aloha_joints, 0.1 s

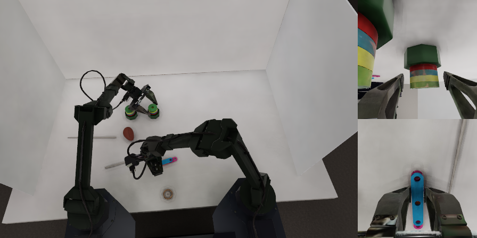R joints 62 32 15 -2 44 -41, 192 70 14, 0 0 -100, 97 25 0, 20. L joints -8 59 -33 -42 86 -56, 474 78 49, -37 -61 -70, 86 -51 0, 63. Camera -146 -17 960, 51 -3 -86, -8 -100 -1
[-0.147, 1.022, -0.573, -0.741, 1.508, -0.981, 0.93, 1.078, 0.550, 0.265, -0.030, 0.771, -0.715, 0.29]

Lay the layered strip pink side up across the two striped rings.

[-0.147, 1.022, -0.573, -0.740, 1.508, -0.981, 0.94, 1.079, 0.548, 0.261, -0.029, 0.777, -0.705, 0.13]
